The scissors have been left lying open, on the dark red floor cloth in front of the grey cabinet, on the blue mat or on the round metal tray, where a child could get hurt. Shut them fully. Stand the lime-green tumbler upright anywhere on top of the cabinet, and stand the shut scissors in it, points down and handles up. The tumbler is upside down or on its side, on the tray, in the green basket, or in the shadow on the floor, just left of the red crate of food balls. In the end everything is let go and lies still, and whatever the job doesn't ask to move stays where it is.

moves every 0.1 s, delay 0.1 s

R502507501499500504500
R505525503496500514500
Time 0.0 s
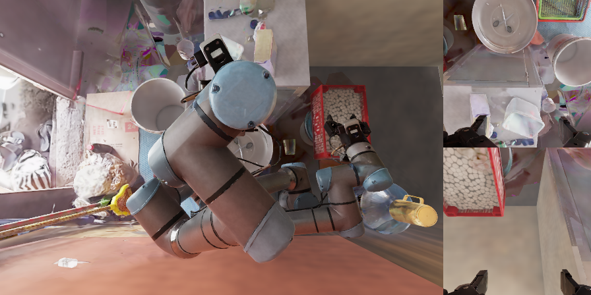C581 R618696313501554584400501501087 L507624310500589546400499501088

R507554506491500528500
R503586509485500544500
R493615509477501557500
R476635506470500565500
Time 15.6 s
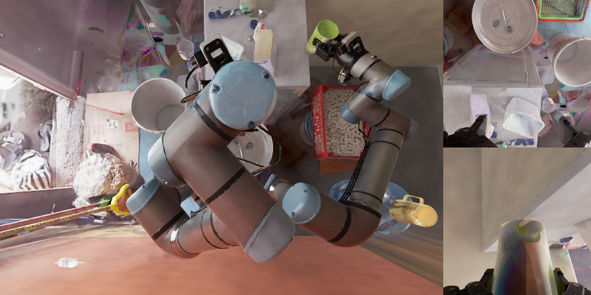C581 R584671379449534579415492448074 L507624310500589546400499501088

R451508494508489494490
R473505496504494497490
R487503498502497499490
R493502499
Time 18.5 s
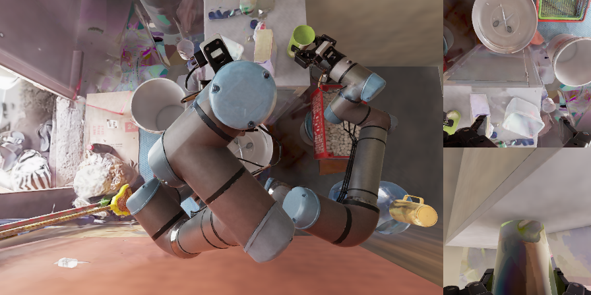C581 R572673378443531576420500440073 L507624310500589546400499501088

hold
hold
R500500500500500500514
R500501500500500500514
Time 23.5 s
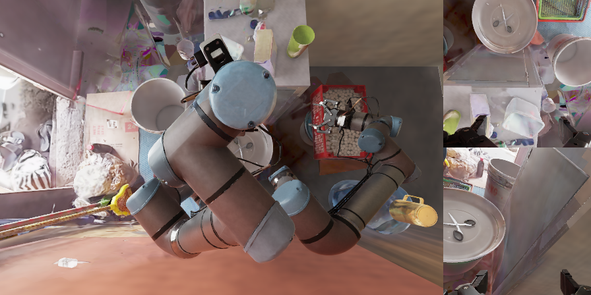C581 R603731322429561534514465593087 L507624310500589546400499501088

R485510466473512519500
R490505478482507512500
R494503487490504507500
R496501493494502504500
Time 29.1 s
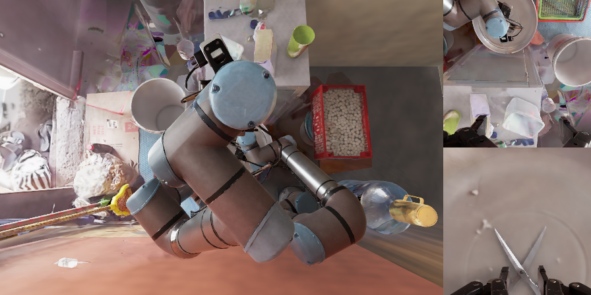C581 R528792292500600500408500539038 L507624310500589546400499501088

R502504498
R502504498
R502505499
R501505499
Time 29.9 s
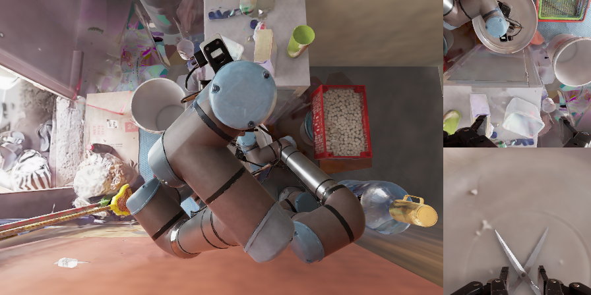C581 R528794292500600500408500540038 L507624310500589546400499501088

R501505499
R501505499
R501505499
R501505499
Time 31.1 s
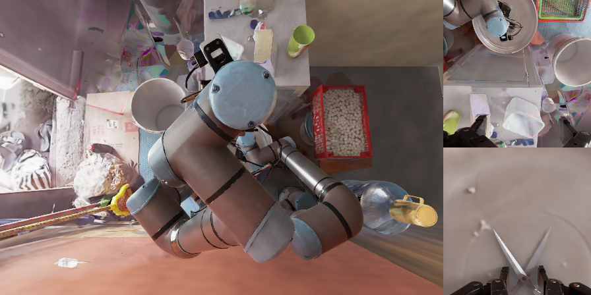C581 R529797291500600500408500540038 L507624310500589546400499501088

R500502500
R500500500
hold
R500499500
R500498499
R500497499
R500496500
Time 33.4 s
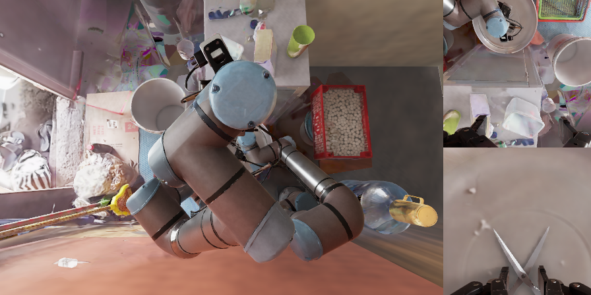C581 R528795292500600500408500540038 L507624310500589546400499501088

R501503500500500500489
R501502500500500500481
R501502500500500500481
R501501500500500500469
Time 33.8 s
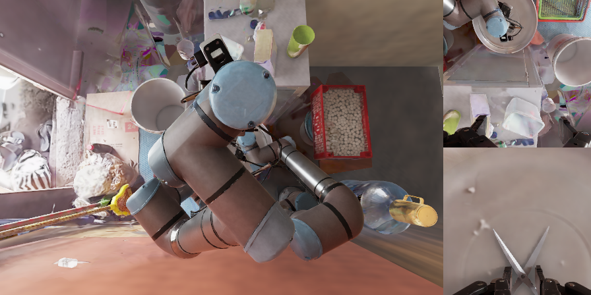C581 R528796292500600500408500540029 L507624310500589546400499501088

R501501500500500500472
R501501500500500500477
R501500501500500500480
R501500501500500500488
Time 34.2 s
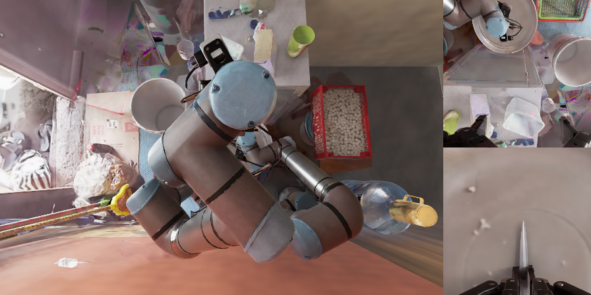C581 R529796292500600500408500540011 L507624310500589546400499501088

R500500501500500500489
R500500501500500500489
R500499500500500500489
R500499500
R499499500500500500540
R499499500500500500540
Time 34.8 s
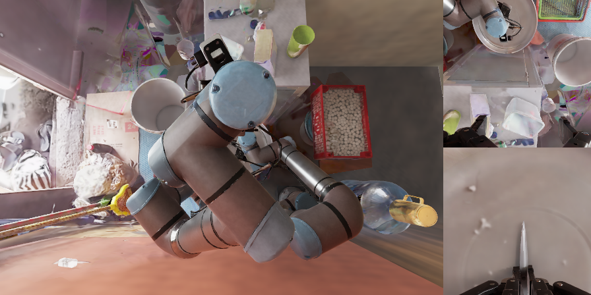C581 R529796292500600500408500540011 L507624310500589546400499501088

R499499500500500500540
R499499500500500500540
R500500500500500500540
R500500500500500500540
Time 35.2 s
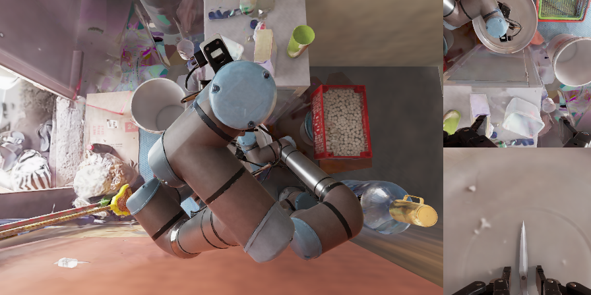C581 R529796292500600500408500540041 L507624310500589546400499501088

R500500500500500500539
R500500500500500500537
R500500500500500500532
R500500500500500500520
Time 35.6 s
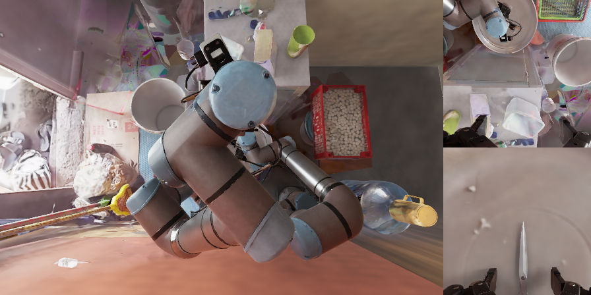C581 R529796292500600500408500540082 L507624310500589546400499501088

R500500500500500500505
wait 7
R502501505
R504501509
R506501513
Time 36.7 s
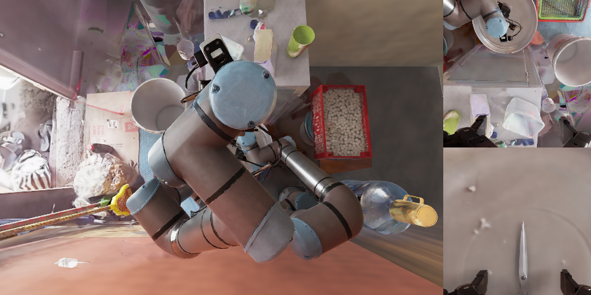C581 R529796292500600500408500540087 L507624310500589546400499501088

R507502515
R507502515
R507502514
R505502512
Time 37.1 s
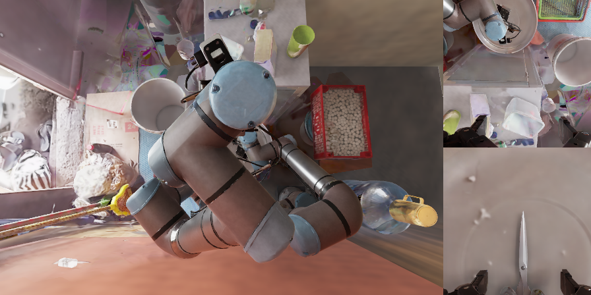C581 R530796295500600500408500540087 L507624310500589546400499501088

R505502511
R504502510
R504501510
R504501509
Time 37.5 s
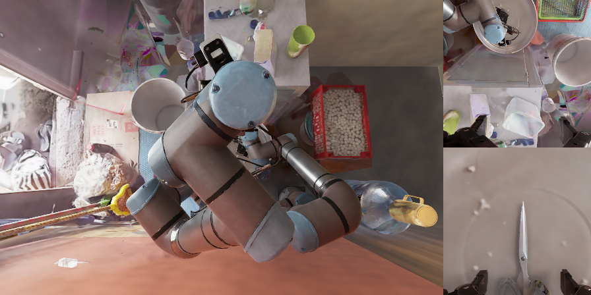C581 R531796298500600500408500540087 L507624310500589546400499501088

R504501509
R504501508
R504501507
R503502506
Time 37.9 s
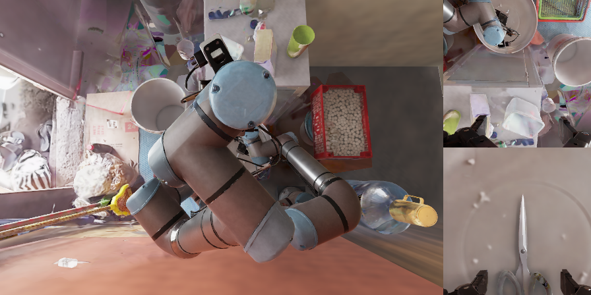C581 R532796300500600500408500540087 L507624310500589546400499501088

R503502505
R503502505
R503501505
R502501505
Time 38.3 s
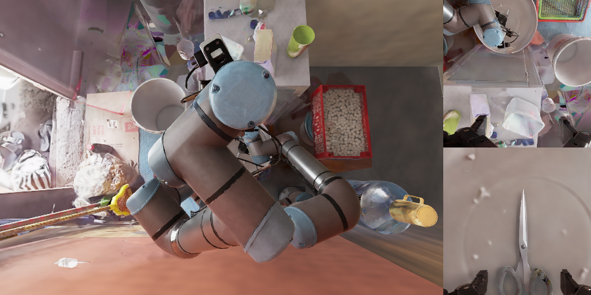C581 R533797301500600500408500540087 L507624310500589546400499501088

R502501505
R502501504
R502501504
R502501504
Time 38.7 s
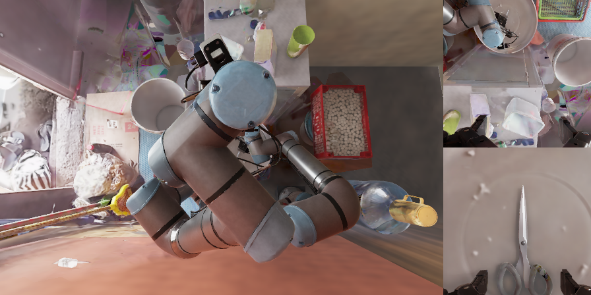C581 R533797302500600500408500540087 L507624310500589546400499501088

R502501504
R502501504
R502501504
R502501503500500500472
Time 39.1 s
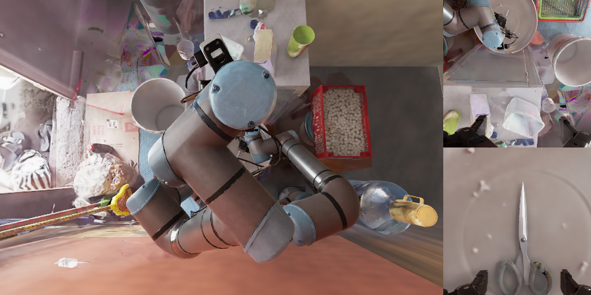C581 R534797303500600500408500540087 L507624310500589546400499501088

R501501502500500500472
R501500501500500500472
hold
R501500501500500500484
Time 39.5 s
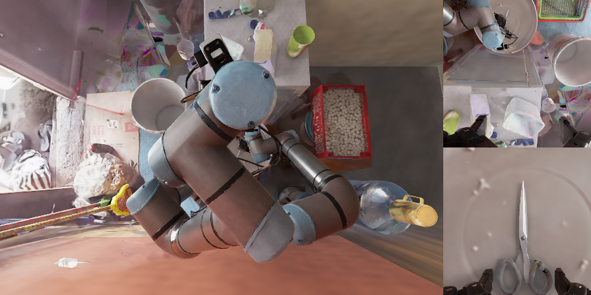C581 R534796304500600501408499540064 L507624310500589546400499501088

R502499498
R502500497
R502499498
R502500498
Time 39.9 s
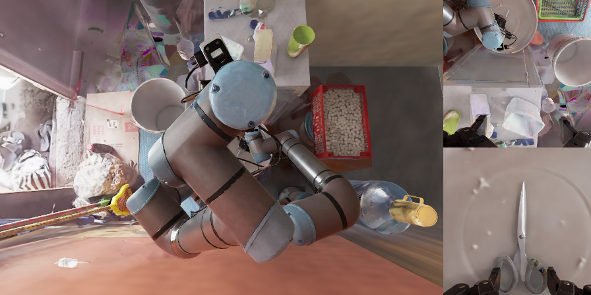C581 R534796304500600501408500540060 L507624310500589546400499501088

hold
hold
hold
R501500499500500500525
R500500499500500500525
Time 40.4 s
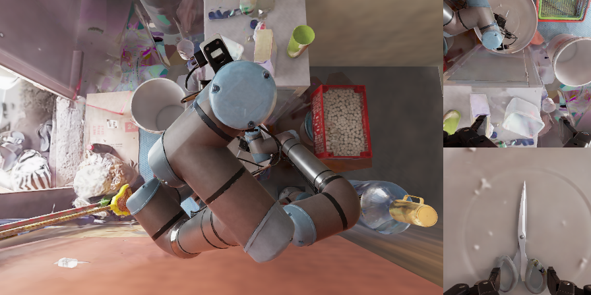C581 R534796304500600500408500540060 L507624310500589546400499501088

R500500500500500500525
R500500500500500500525
R500500500500500500514
hold
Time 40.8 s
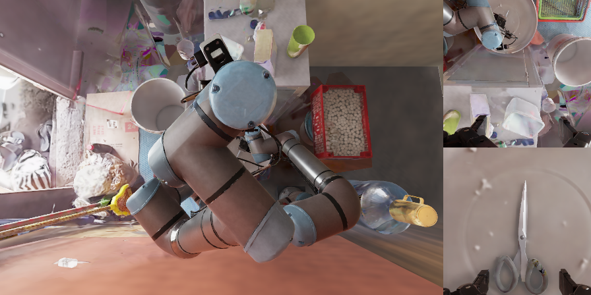C581 R534796304500600500408500540085 L507624310500589546400499501088

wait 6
R500501500
R501502500500501500500
R501502500
R501503500500502500500
R502504499499503500500
R502504499499503500500
R502504499
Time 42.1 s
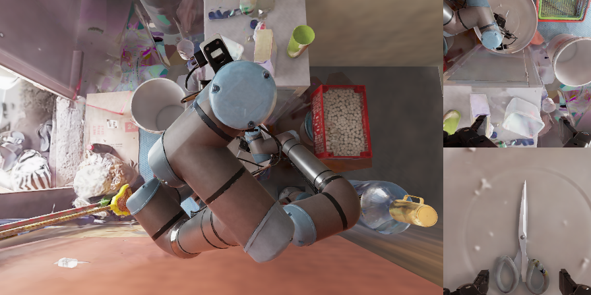C581 R534797304500600500409500541085 L507624310500589546400499501088

R501503499
R500502499
hold
hold
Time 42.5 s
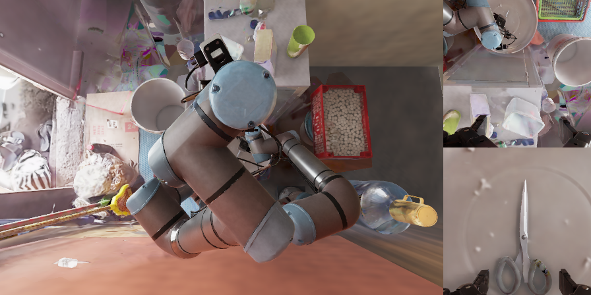C581 R535797303500600500410500543085 L507624310500589546400499501088

hold
R500502500500500500493
R500502500500500500493
R500502500500500500475
R500501500500500500475
R500500500500500500479
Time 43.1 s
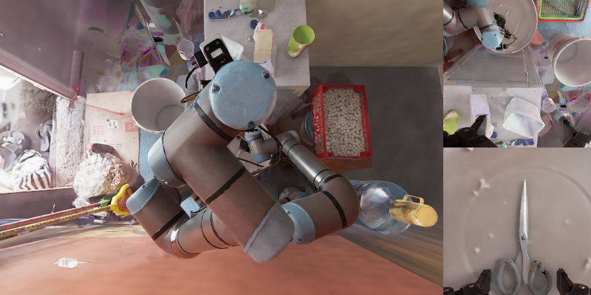C581 R535798303500600500410500543079 L507624310500589546400499501088

R500500500500500500482
R500500500500500500491
R500499500500500500491
R500499500500500500491
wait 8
R502477501497498499490
R505454500493495498490
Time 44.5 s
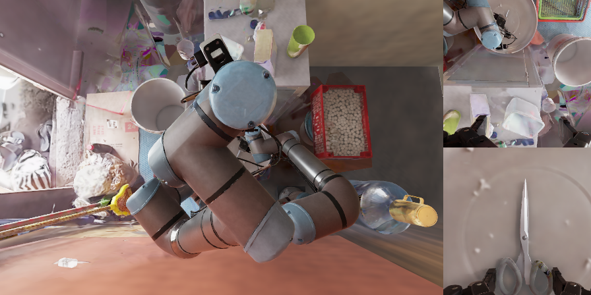C581 R535798303500600499410500543069 L507624310500589546400499501088

R511432498488490497490
R516418495483486497490
R521410492481484498490
R518429493485487499490
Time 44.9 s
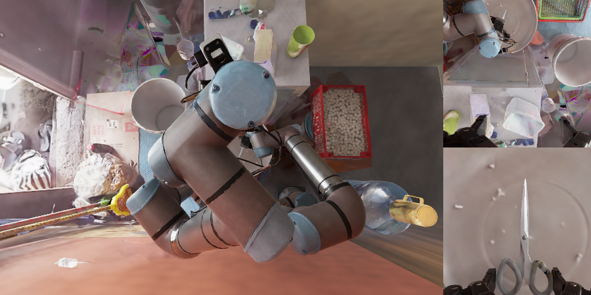C581 R537781303503599489406507535070 L507624310500589546400499501088

R520427492485487500490
R521426492486487502490
R524419492486486503490
R526412492487486505490
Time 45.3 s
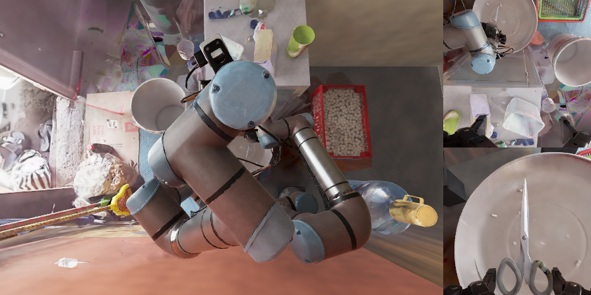C581 R542763302505597477403510523070 L507624310500589546400499501088

R520431494490489504490
R521429494492490505490
R521427495494490507490
R523419496495490509490
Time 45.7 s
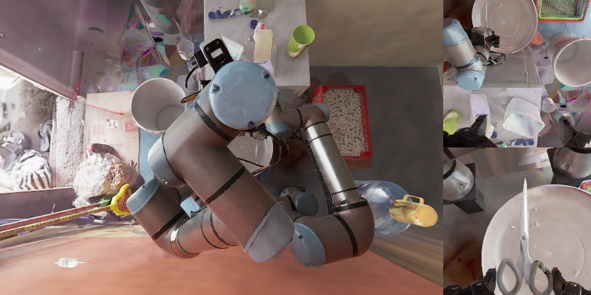C581 R547747300504595470401508514070 L507624310500589546400499501088

R524412499497490510490
R519431499498492508490
R519429501500492509490
R519428504504493510490
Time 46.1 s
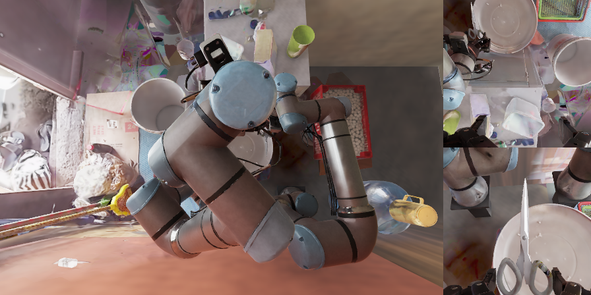C581 R553726300499594467400500505070 L507624310500589546400499501088

R520420508507493512490
R521415516512493514490
R516433514510495511490
R516432519514495511490
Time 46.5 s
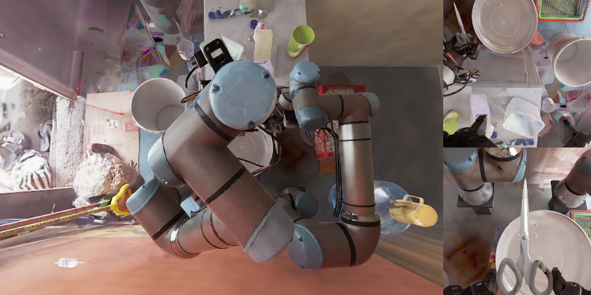C581 R558707303491596473400490499070 L507624310500589546400499501088

R515433528518495511490
R516429538522495512490
R516427548526496511490
R516428555529496511490
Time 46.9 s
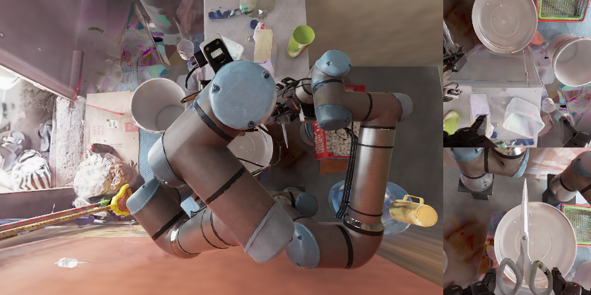C581 R561694308484597485402482494070 L507624310500589546400499501088

R512446545523498508490
R511448549524498507490
R511449553525498506490
R511447561528498506490
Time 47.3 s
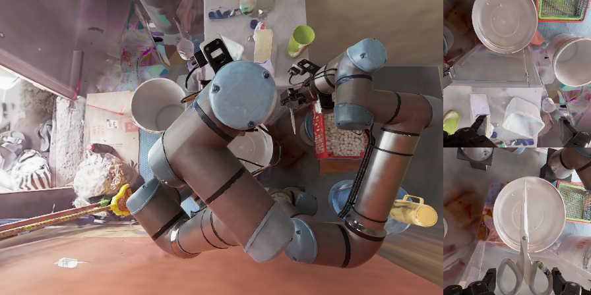C581 R564679320476597505404477487070 L507624310500589546400499501088

R512444568531497506490
R512443572532497506490
R512443574533497506490
R509456557525497505490
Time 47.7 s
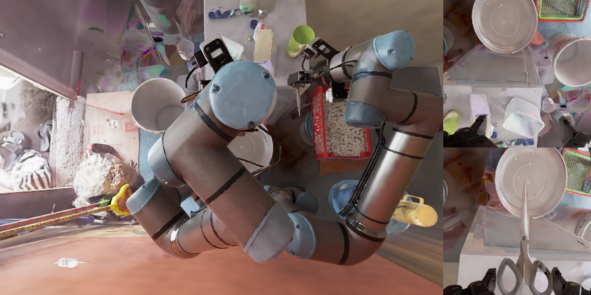C581 R566666336471591528405476480070 L507624310500589546400499501088

R509457557525497504490
R509457558526497504490
R508454562528496504490
R508452566530495505490
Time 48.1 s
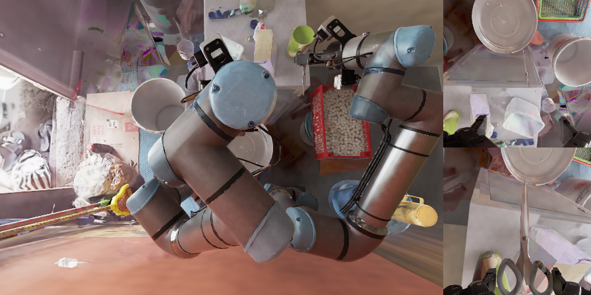C581 R568654350466582547407477472070 L507624310500589546400499501088

R507452565531493505490
R506454564532492505490
R504457559532491505490
R502460555532490505490
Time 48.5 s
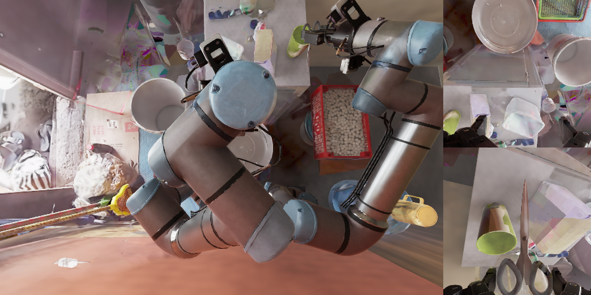C581 R570641368459563566410483461070 L507624310500589546400499501088

R500466548531489505490
R499470542531488504490
R497477533530487504490
R495482525530485504490
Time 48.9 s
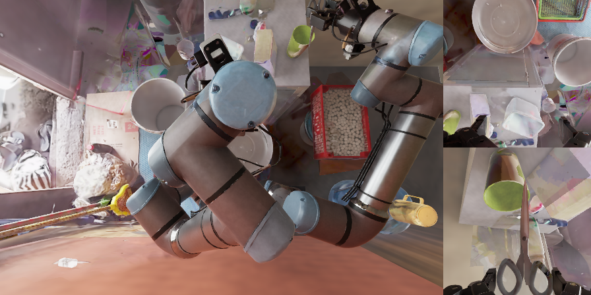C581 R570633378452545575414490451070 L507624310500589546400499501088

R496489516522488503490
R497495509515492502490
R498499505508495501490
R499501503504498500490
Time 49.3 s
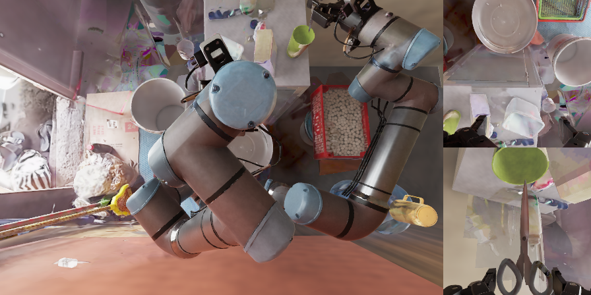C581 R569629383443527577419499441070 L507624310500589546400499501088

R500502502
R500502502
R501502501
R501502501
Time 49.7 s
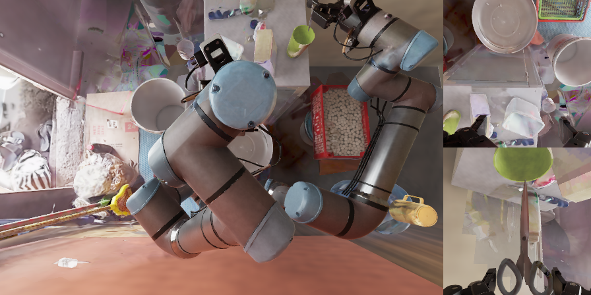C581 R569629383442526577420500440070 L507624310500589546400499501088

hold
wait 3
R500506500
R500511500
R500517499
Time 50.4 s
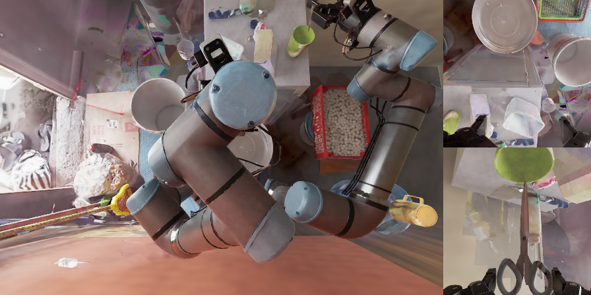C581 R569630383442526577420500440069 L507624310500589546400499501088

R500520499
R500521498
R500523498
R500521498
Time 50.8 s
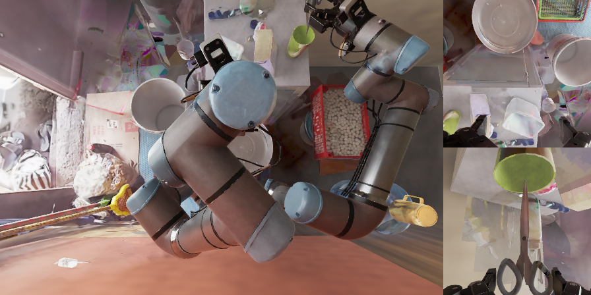C581 R569635383442526577420500440069 L507624310500589546400499501088

R500522498
R500522498
R500522498
R500522498
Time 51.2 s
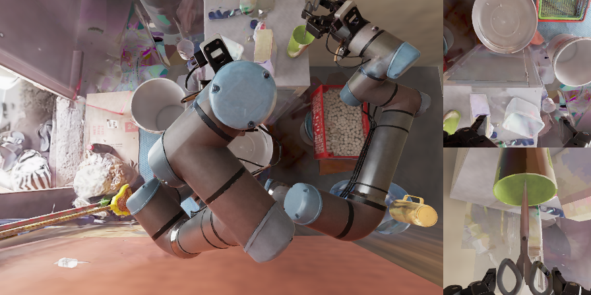C581 R569641383442527577420500440069 L507624310500589546400499501088

R500522498
R500522498
R500520498
R500516498
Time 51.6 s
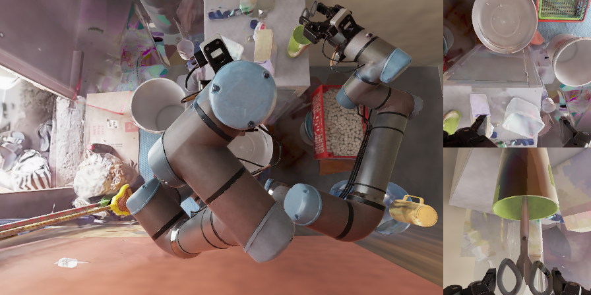C581 R570647383442527577420500440069 L507624310500589546400499501088

R500514498
R500513498
R500512498
R500512498
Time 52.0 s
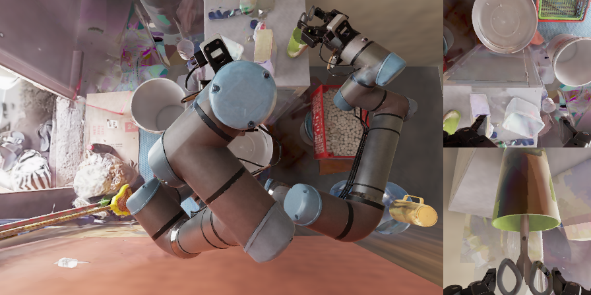C581 R570651383442527577420500440069 L507624310500589546400499501088

R500511498
R499510499
R499509499
R499508499
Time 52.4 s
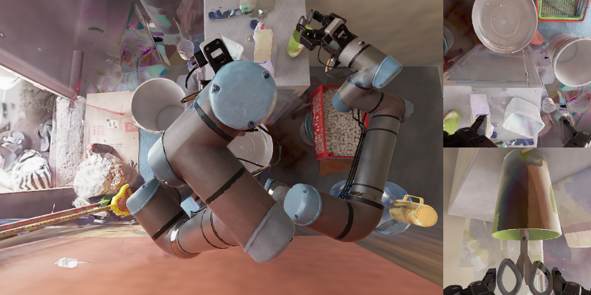C581 R570654383442526577420500440069 L507624310500589546400499501088

R499507499
R500507499
R500506499
R500505499
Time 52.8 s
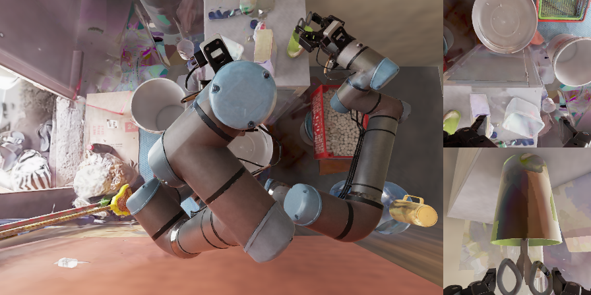C581 R570656382442526577420500440069 L507624310500589546400499501088

R500505499
R499504499
R499504499
R499504499
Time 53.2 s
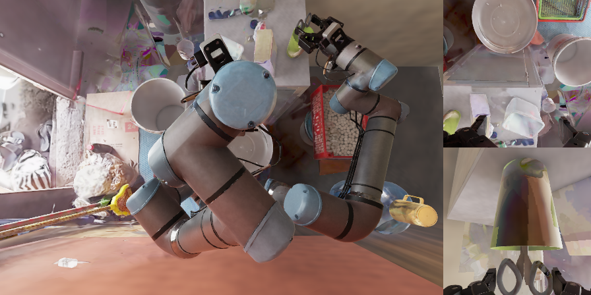C581 R570657382442526577420500440069 L507624310500589546400499501088

R499503499
R499503499
R500503500
R500503500
